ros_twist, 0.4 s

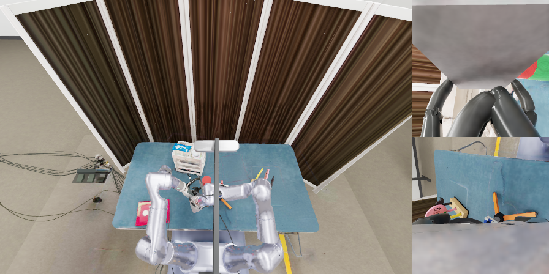R 245 19 258, 7 -71 -70, -11 69 -71, 83, tips -19 82 132, -31 147 144, -31 74 86, -43 74 67, -58 71 57. L 400 74 199, 84 -48 -27, -36 -10 -93, 76, tips 26 82 133, 44 143 146, 34 77 77, 47 83 63, 62 81 51. Camera -63 18 1289, 62 2 -79, 3 -100 0

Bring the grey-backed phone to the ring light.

right_twist: {linear: {x: 0.028, y: 0.007, z: 0.001}, angular: {x: -0.14, y: -0.14, z: 0.69}}
right_gripper: {position: 0.091}
right_thumb: {thumb_x: -0.001, thumb_y: -0.003, thumb_z: 0.002}
right_index: {index_x: 0.000, index_y: 0.003, index_z: 0.000}
right_middle: {middle_x: 0.000, middle_y: 0.000, middle_z: 0.000}
right_ring: {ring_x: 0.000, ring_y: 0.000, ring_z: 0.000}
right_little: {little_x: 0.000, little_y: 0.000, little_z: 0.000}
left_twist: {linear: {x: 0.000, y: 0.000, z: 0.000}, angular: {x: 0.00, y: 0.00, z: 0.00}}
left_gripper: {position: 0.030}
left_thumb: {thumb_x: 0.000, thumb_y: 0.000, thumb_z: 0.000}
left_index: {index_x: 0.000, index_y: 0.000, index_z: 0.000}
left_middle: {middle_x: 0.000, middle_y: 0.000, middle_z: 0.000}
left_ring: {ring_x: 0.000, ring_y: 0.000, ring_z: 0.000}
left_little: {little_x: 0.000, little_y: 0.000, little_z: 0.000}
